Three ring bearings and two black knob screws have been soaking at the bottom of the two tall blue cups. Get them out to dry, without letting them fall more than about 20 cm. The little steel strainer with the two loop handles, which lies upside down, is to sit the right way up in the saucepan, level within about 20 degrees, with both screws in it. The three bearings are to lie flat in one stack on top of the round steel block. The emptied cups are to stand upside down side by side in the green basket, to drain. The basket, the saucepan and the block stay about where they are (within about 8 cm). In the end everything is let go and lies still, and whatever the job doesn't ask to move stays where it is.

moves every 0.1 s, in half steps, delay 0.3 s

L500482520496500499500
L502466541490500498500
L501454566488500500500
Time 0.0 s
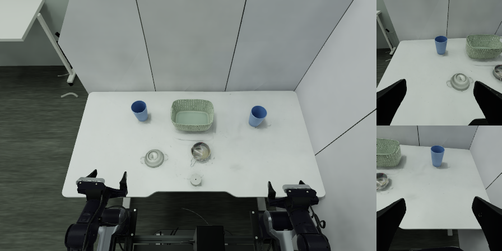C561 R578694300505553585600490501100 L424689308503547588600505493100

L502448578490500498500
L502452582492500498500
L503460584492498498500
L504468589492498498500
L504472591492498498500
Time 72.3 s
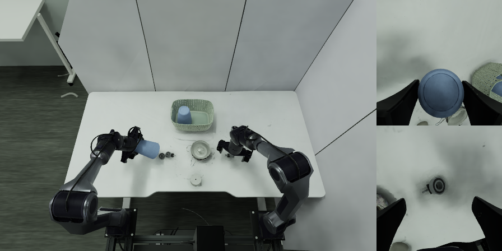C561 R544744344502600502591499459099 L438724349521592533537461584061

R500500500500500500460 L512456541516512501490
R500500502500500500461 L510458539516510501490
R500500500500500500480 L515458544518516504490
R500500500500500500492 L521456547517522506490
L522456550517524506490
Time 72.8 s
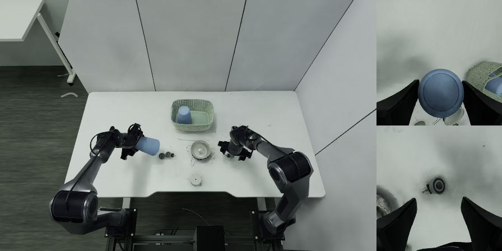C561 R544744344502600502591499459060 L438720352521590537539457582061

L530464553514530509490
L537472557512536511490
L546474563514542513490
L548476563514544513490
L551478560516544513490
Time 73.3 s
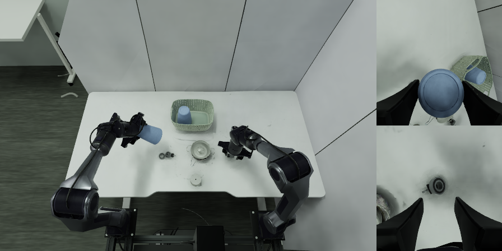C561 R544744344502600502591499459046 L443710363524586545552449568061

L553478558516544513490
L556480556516544513490
L558482555516544513490
L559484553516544513490
L559486551516544513490
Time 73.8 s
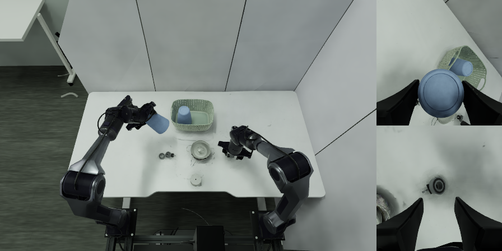C561 R544744344502600502591499459046 L452704376529583547575449543061

L562486547518544514490
L562486545518544512490
L563488543520544512490
L563490542520544512490
L566492538520544512490
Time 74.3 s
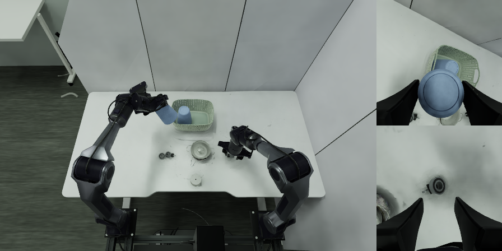C561 R544744344502600502591499459046 L463699387535581547588454512061

L566492536520542512490
L567494532520542512490
L567494530520542512490
L568496526522542513490
L569498524522542511490
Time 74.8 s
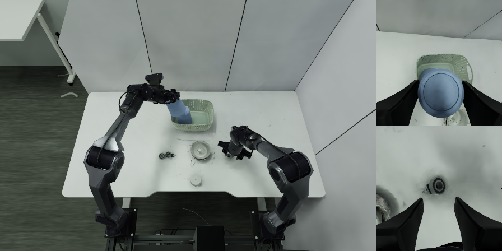C561 R544744344502600502591499459046 L475697395541578547591462482061

L569500520522542511490
L570500518522542511490
L569500514524542511490
L569502512524542511490
L567504510524542511490
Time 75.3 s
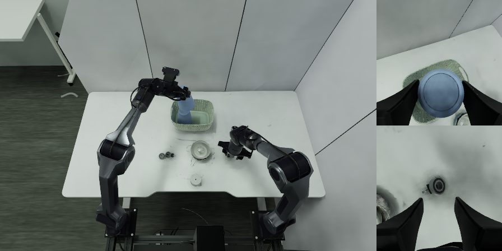C561 R544744344502600502591499459046 L489695401548575545583477449061

L568504508524540511490
L562520498518538512490
L551532490512534511490
L537536487506528509490
L525536487503520507490
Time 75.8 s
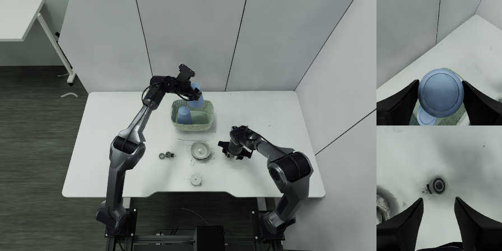C561 R544744344502600502591499459046 L502695403554572543566495425061

L517530489499514504490
L513528488497510504490
L510528490495506503490
L510530490495506503490
L508532489493506503490
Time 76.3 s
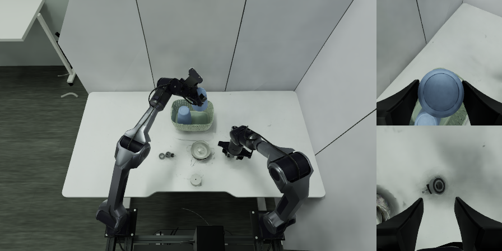C561 R544744344502600502591499459046 L508700401556574537553503415061

L506532489495506503490
L506530489495506503490
L506524493496506501490
L507512497
L506510499
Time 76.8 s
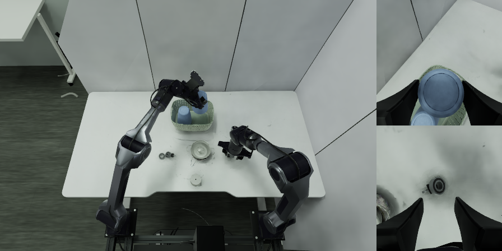C561 R544744344502600502591499459046 L509704399555576534551502414061

L506506499
L504504499
L504502499
L504504501
L502504500
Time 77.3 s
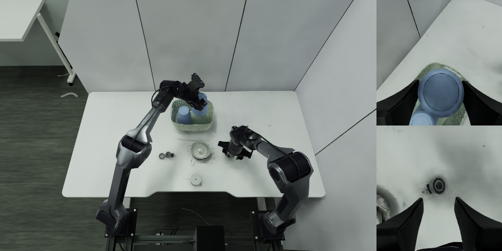C561 R544744344502600502591499459046 L509706399555577532549502413061

hold
hold
hold
L501530504
L503560507
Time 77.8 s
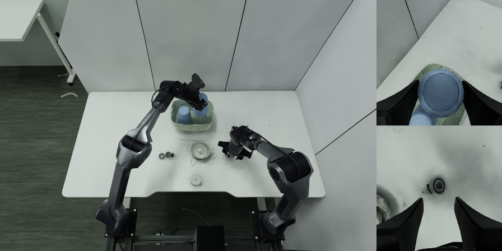C561 R544744344502600502591499459046 L510706398556577531548501412061

L503580507
L503576507
L503564507
L503552505
L501530504
L501524504
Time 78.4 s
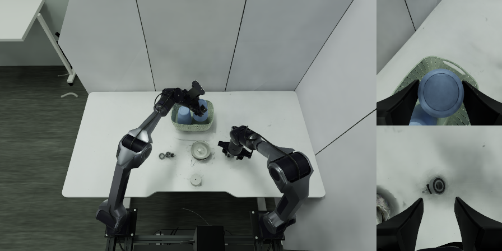C561 R544744344502600502591499459046 L510720398555578530548500412061

L502522502
L500524502
L500526502
L500522502
L500520502
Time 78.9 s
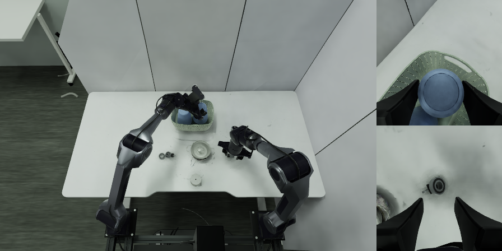C561 R544744344502600502591499459046 L510726399556577531548501412061

L500518502
L500518502
L500514502
L500508502
L500504502
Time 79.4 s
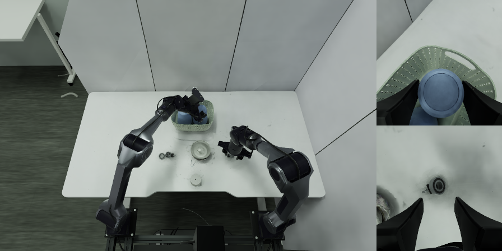C561 R544744344502600502591499459046 L510731399556577531548501412061

hold
hold
R502502498497508504500 L500500502500498500516
R503506496494518507500 L500500502500498500516
R504508493489530512500 L496484499500498500514
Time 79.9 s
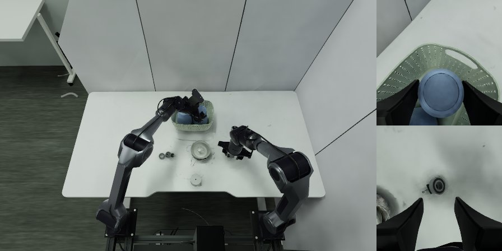C561 R544744344502600502591499459046 L510732399556577531548501412061

R504510491486540518500 L495468497
R504512491484542519500 L480444486499500504500
R502512490484542519500 L469426473499502506500
R502510492487532514500 L473434474499502506500
R502508492487530512500 L457464463496502511500
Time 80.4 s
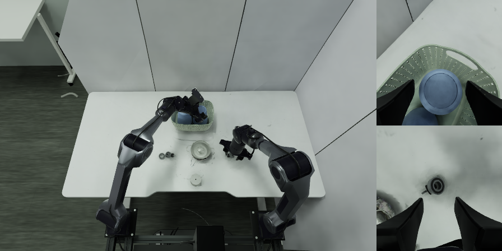C561 R544744344496600499585503447046 L510731399556577532549501413076

R502508492487530512500 L441492449492502517500
R502506492487530512500 L434504442492502521500
R502506492485530513500 L433506439492504519500
R500506492485530513500 L432506435494504519500
R500506492485532513500 L430508433494504519500
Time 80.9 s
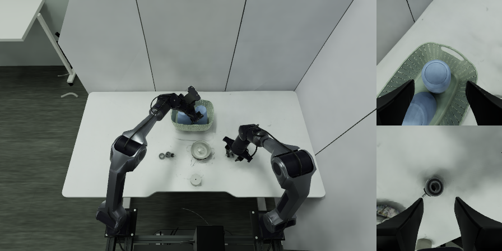C561 R545745344487599495573506432046 L504721393553579531548502412076

R499504496487532514500 L433510431494506519500
R499502496487532514500 L434512433496506518500
R499502496487530516500 L436512434496506518500
R499502496485532515500 L436518436496506518500
R498502498485532515500 L437522440496508518500
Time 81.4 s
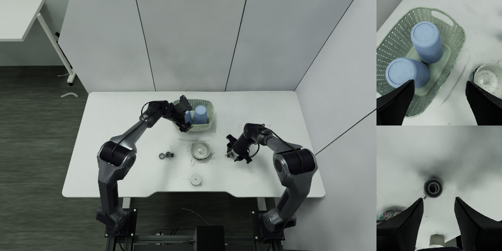C561 R545746344477597492556507417046 L490723379543587525546503411076

R498502500487532516500 L438526442496508518500
R500500502487530516500 L438536446494510519500
R500500502487530516500 L439542449494510521500
R500500502487530516500 L439548451494510521500
R499502506489530516500 L439548449492512521500
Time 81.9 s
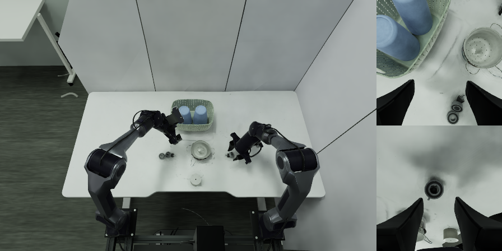C561 R545746345467594492538505408046 L478728365534592519542503409076

R499506504489528514500 L441542449492512519500
R500508502489524512500 L448536455492510517500
R498510502492520511500 L457528463495510515500
R498506502494514507500 L472516478498506510500
R500514502495510505500 L475512481498506508500
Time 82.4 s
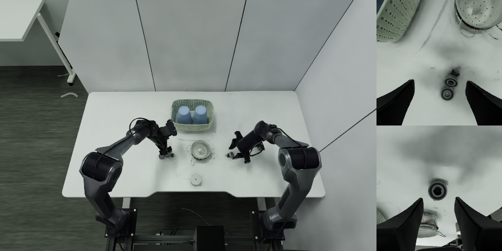C561 R545746347458591494521503402046 L467737354524597511535501406076

R502518502497508504500 L477510483498506508500
R502520502497508504500 L475512481498506508500
R502518502497506504500 L477510481498506508500
R502518500499506504500 L479508483498506508500
R502516500499506504500 L480506486497506505500
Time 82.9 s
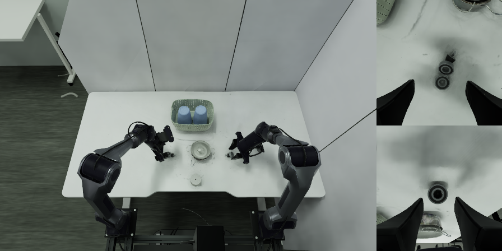C561 R545748347456589494514500401046 L462741349519598507532501405076

R502516502499506504500 L482508486497504505500
R502514502 L481508484497504505500
R500512500 L485506485499504506500
R500508500 L487502491
R500504500 L491500496
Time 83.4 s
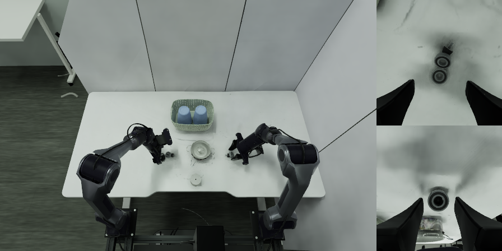C561 R545751348454589495512500401046 L460743347517598505530500405076

L493498496
L495498497
L495498497
L495500497
L496500497
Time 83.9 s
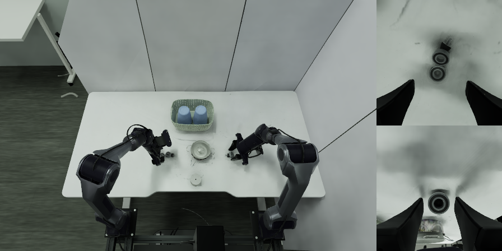C561 R545752348454589495511500401046 L459744346515599505530500404076

L497500495
hold
hold
hold
hold
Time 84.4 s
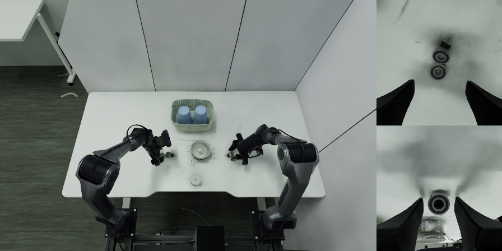C561 R545752348453588495510500401046 L458743346514599505528501404076

R500502500500500500460 L507522506498498500470
R500502500500500500460 L512542513498498500470
R500496500500500500468 L514560513498496500483
R500492500500500500470 L515566515
R497476495502494498470 L514546511
R493460493505488497470 L511526504
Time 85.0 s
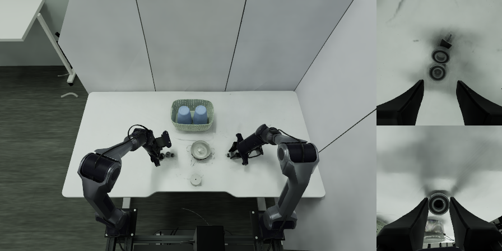C561 R545752348453588495510500401031 L458747346514599504529500404047

R485458483511474496490 L508512502
R479464473513464495490 L508508502
R472474466518456493490 L506508501
R473480464520452494490 L506508499
R475482464520450494490 L506504501
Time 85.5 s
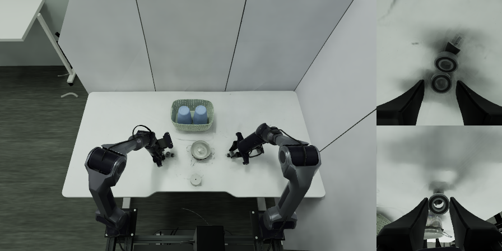C561 R544748347455589496515503401031 L459753347514599505530500405047

R478484469522450494490 L504502501
R479484471524450493490
R479484471524450493490
R479484473524450493490
R481486474524450495490
